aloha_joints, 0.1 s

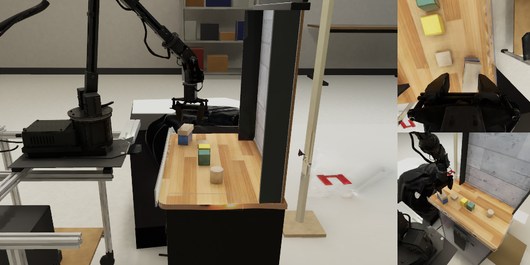R joints 25 8 36 1 46 -52, 241 108 76, 0 0 -100, -97 24 0, 44. Camera 198 -774 359, 7 94 -35, 100 -8 0
[0.438, 0.140, 0.634, 0.009, 0.803, -0.914, 0.86]

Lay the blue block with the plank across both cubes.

[0.478, 0.128, 0.628, -0.001, 0.812, -0.869, 0.87]
